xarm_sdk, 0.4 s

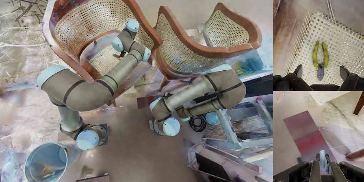R 272 -394 133, 20 39 -90, 89 -46 0, 14. L 633 -21 509, 10 19 -98, -87 49 0, 84. Camera 79 7 1313, 25 -10 -96, -14 -99 7
right.set_servo_cartesian([272.3, -393.6, 132.7, 179.9, -26.2, 62.9])
right.set_gripper_position(132)
left.set_servo_cartesian([632.7, -20.6, 509.0, 179.8, 12.2, -119.1])
left.set_gripper_position(819)

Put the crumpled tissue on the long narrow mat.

right.set_servo_cartesian([272.2, -393.5, 106.9, 180.0, -26.2, 62.9])
right.set_gripper_position(0)
left.set_servo_cartesian([631.1, -17.2, 487.4, 179.7, 12.3, -119.2])
left.set_gripper_position(813)
